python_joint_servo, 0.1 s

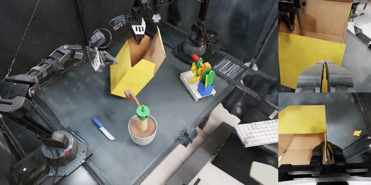R joints -18 0 1 -3 82 21, 129 -114 223, 7 7 -100, 76 -65 1, 3. L joints 36 -14 34 -65 53 93, 79 79 249, -36 -78 -51, -91 42 0, 0. Camera -510 512 918, 45 -44 -78, -71 -71 0
right.servo_j([-0.320, 0.008, 0.025, -0.048, 1.436, 0.374])
right.gripper.move(0.003)
left.servo_j([0.629, -0.238, 0.587, -1.137, 0.930, 1.631])
left.gripper.move(0.000)

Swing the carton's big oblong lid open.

right.servo_j([-0.334, 0.140, -0.169, 0.020, 1.662, 0.410])
right.gripper.move(0.000)
left.servo_j([0.582, -0.198, 0.499, -1.110, 0.967, 1.599])
